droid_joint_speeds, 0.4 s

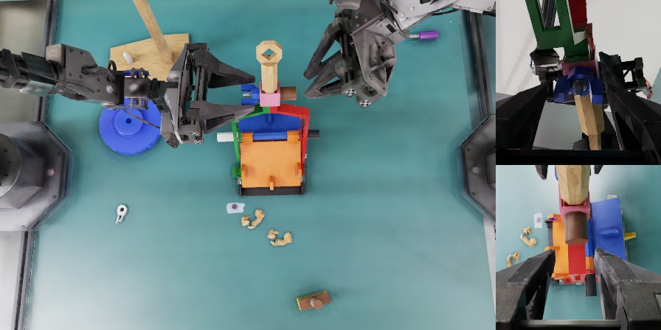R joints -28 -9 30 47 45 -47, 97 -72 216, -21 71 -67, 95 -3 -33, 29. L joints 23 9 52 31 -63 157, 88 22 195, -4 -100 0, 99 -4 -17, 44. Camera -156 -7 792, 22 4 -97, 0 -100 -5

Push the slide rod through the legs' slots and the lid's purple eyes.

[0.00, 0.00, 0.00, 0.00, 0.00, 0.00, 0.60, 0.09, -0.10, 0.16, 0.08, -0.07, -0.01, 0.41]
